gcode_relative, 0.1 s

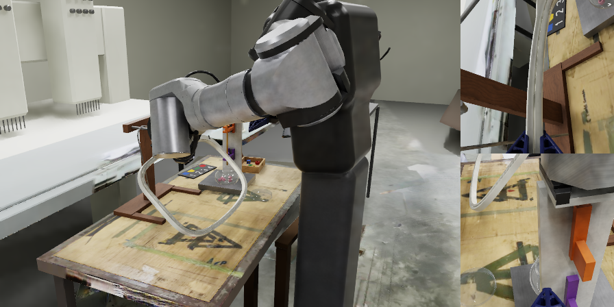R 272 -159 171, 1 95 -31, 100 -1 1, 0. L 259 254 218, 53 -75 -41, -68 -8 -73, 9. Camera -344 993 497, 49 -82 -30, -86 -52 0

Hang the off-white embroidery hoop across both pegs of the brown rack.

T2 G91 G1 X2.1 Y-4.1 Z3.0 A0.3 B-2.5 C-0.1 S0.0
